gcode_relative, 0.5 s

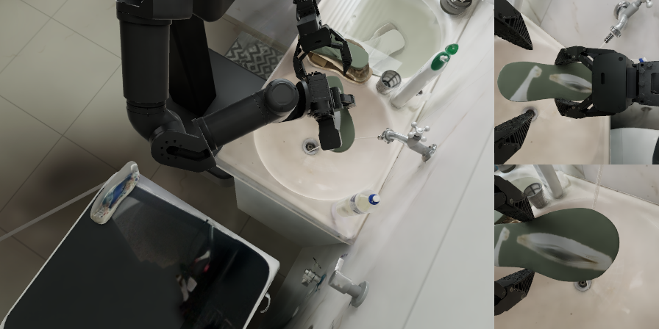R 387 -35 93, 20 43 -88, -73 -54 -43, 71. L 341 1 131, 67 -42 -61, -73 -54 -42, 95. Camera 377 -528 996, -13 23 -96, 85 52 1

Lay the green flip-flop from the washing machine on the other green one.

T1 G91 G1 X0.0 Y0.0 Z0.0 A0.0 B0.0 C0.0 S58.7
T2 G91 G1 X32.9 Y-18.4 Z-32.6 A-0.4 B0.0 C0.9 S94.6
